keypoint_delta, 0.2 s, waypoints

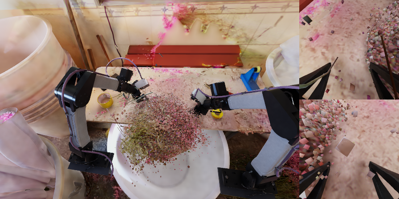R 211 702 410, -54 76 36, 60 4 80, 87. L -85 698 519, 64 74 23, 35 -2 -94, 89. Camera 725, -6 83 56, 100 7 0

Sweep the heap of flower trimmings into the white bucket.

R490476466500501501505495508 L499479458496506495495503504
